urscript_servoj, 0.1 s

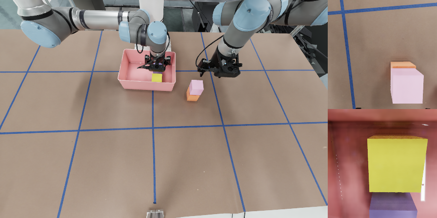R joints 16 -43 91 -98 119 82, 220 31 69, -31 2 -95, -8 -100 0, 88. L joints -44 -113 -118 -72 -124 -50, 404 277 198, -10 1 -99, -8 -100 0, 87. Camera 801 8 698, -41 7 -91, 5 100 5
servoj([0.2872, -0.7449, 1.5958, -1.7101, 2.0763, 1.4340]) # right
rq_move(0) # right
servoj([-0.7597, -1.9746, -2.0552, -1.2640, -2.1571, -0.8793]) # left
rq_move(1) # left

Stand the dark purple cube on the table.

servoj([0.2882, -0.7467, 1.5746, -1.6899, 2.0771, 1.4350]) # right
rq_move(0) # left
